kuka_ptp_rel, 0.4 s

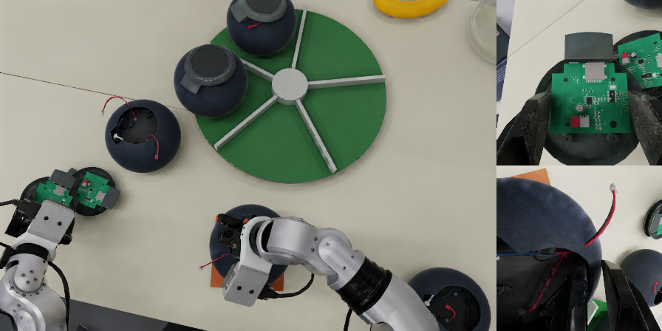R joints -72 -38 54 -4 -14 -24 69, 257 36 125, 4 53 -85, 3 84 53, 10. L joints 1 21 33 -32 35 41 -51, 261 342 92, 82 25 -51, -10 -81 -57, 56. Camera 140 -23 842, 32 7 -95, 21 -98 0

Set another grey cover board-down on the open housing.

R: PTP_REL {A1 0.13, A2 2.71, A3 1.23, A4 9.45, A5 -1.52, A6 -14.17, A7 -3.12}
R: GRIP(0.0)
L: PTP_REL {A1 3.39, A2 -0.57, A3 -2.70, A4 -0.30, A5 1.38, A6 -8.75, A7 4.82}
L: GRIP(39.7)
